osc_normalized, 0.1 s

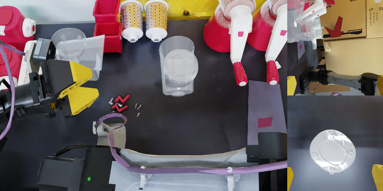R 79 69 55, 24 2 -97, 4 -100 -1, 92. L 205 103 228, 29 -96 -1, -7 -3 100, 92. Camera -14 4 726, 37 0 -93, 1 -100 0

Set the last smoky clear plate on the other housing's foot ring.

[0.003, -0.001, 0.000, 0.000, 0.000, 0.000, -1.00, 0.000, 0.000, 0.000, 0.000, 0.000, 0.000, -1.00]
